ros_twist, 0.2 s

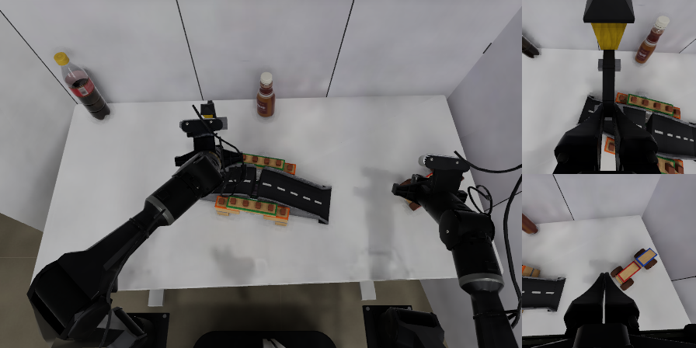R 298 -348 181, 72 -9 -69, -13 -99 -1, 0. L 380 119 181, 63 4 -77, 5 -100 0, 11. Camera 2 13 852, 43 -1 -90, -2 -100 0

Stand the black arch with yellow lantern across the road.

right_twist: {linear: {x: 0.000, y: 0.000, z: 0.000}, angular: {x: 0.00, y: 0.00, z: 0.00}}
right_gripper: {position: 0.000}
left_twist: {linear: {x: -0.106, y: -0.097, z: 0.010}, angular: {x: -0.01, y: 0.02, z: -0.30}}
left_gripper: {position: 0.000}
